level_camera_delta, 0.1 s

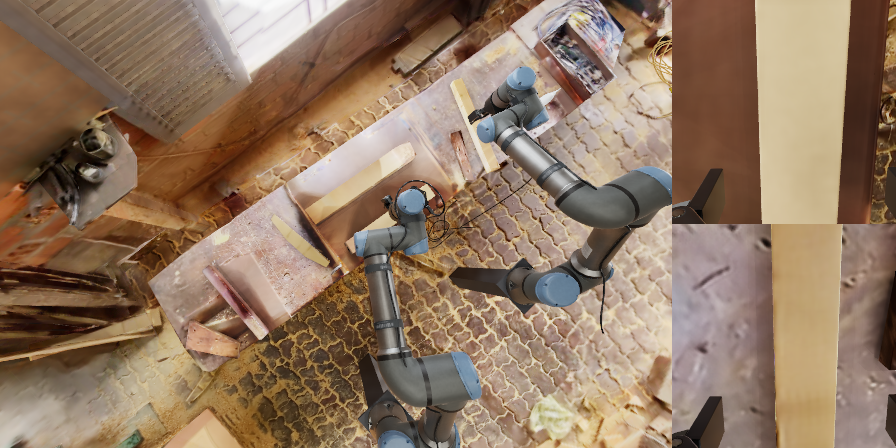R 595 1292 584, 0 100 0, -94 0 -34, 88. L 222 1259 176, 0 100 0, 59 0 -81, 87. Camera 1370, 0 99 12, 100 0 0

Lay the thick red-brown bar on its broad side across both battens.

R500500500500500500499 L489499500500497500501
